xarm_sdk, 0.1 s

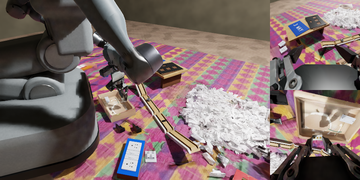R 221 58 80, 19 8 -98, -36 93 1, 33. L 303 343 218, 78 -20 -60, -26 -96 -3, 101. Camera -5 -793 663, 28 81 -51, 95 -32 0
right.set_servo_cartesian([221.4, 58.2, 79.9, 179.6, 11.9, -159.0])
right.set_gripper_position(279)
left.set_servo_cartesian([302.7, 343.1, 218.3, -177.3, -53.3, -17.6])
left.set_gripper_position(850)

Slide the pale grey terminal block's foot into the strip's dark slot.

right.set_servo_cartesian([249.4, 36.8, 88.0, 180.0, 12.3, -162.3])
right.set_gripper_position(0)
